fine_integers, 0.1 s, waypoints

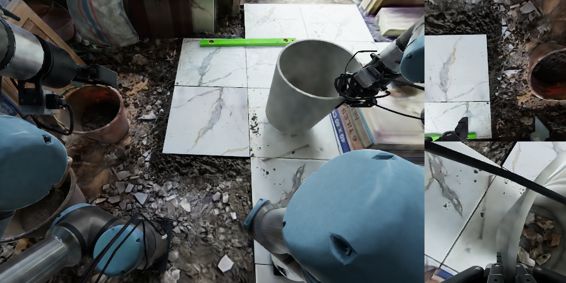R 463 -378 271, 3 15 -99, 86 50 11, 7. L 374 317 431, 49 -1 -87, 0 100 -1, 87. Camera 68 9 770, 43 5 -90, 6 -100 -2
46270,-37797,27130,-15324,-26782,-2304,743,37392,31686,43117,-38,26263,-93,8707

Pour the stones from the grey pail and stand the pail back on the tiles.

46355,-37766,27243,-15274,-26807,-2315,5,37392,31687,43121,-37,26262,-93,8706
